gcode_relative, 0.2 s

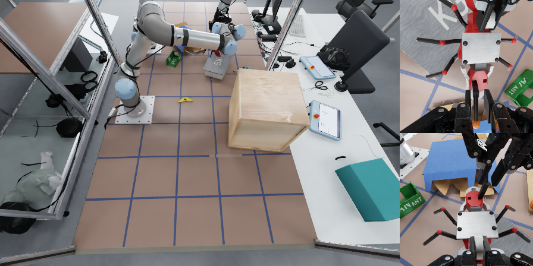R 585 70 202, -36 62 -70, 89 45 -6, 11. L 562 165 230, -33 -11 -94, -84 -43 34, 20. Camera 421 -1124 993, 3 49 -87, 100 -3 2

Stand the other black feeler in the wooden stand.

T1 G91 G1 X0.0 Y0.0 Z0.0 A0.0 B0.0 C0.0 S0.2
T2 G91 G1 X-0.6 Y0.3 Z-2.3 A0.0 B0.0 C0.0 S19.1
